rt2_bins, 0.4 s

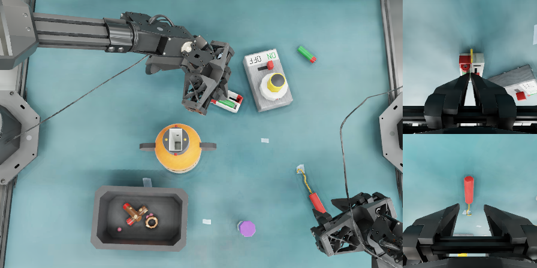R -159 -235 57, 28 19 -94, -44 89 5, 40. L 93 -24 38, -17 -40 -90, 91 -42 1, 0. Camera -151 35 781, 20 -2 -98, 0 -100 2

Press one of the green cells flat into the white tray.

0 128 128 128 128 128 128 102 128 128 124 128 128 128 255
